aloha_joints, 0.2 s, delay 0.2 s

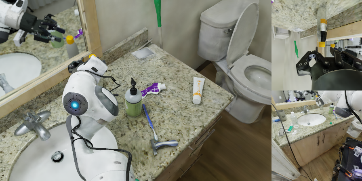R joints -4 80 -70 -60 32 166 40, 627 714 201, 87 31 -39, -34 94 0, 56. Camera 8 336 879, 60 18 -78, 30 -95 1
[-0.070, 1.397, -1.215, -1.052, 0.563, 2.897, 0.705, 0.64]

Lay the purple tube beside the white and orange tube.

[-0.019, 0.943, -0.919, -1.467, 0.526, 3.073, 0.092, 0.58]
